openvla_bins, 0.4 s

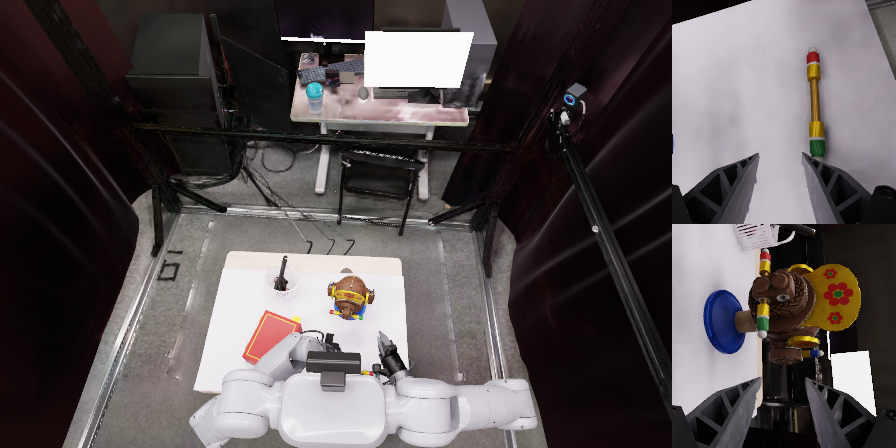R 155 397 1320, -32 -66 68, 7 -73 -68, 32. L 9 490 1378, 50 38 78, -15 93 -35, 32. Camera 1518, -1 -54 -84

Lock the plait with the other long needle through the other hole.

128 128 128 128 128 128 105 130 136 128 114 128 128 104
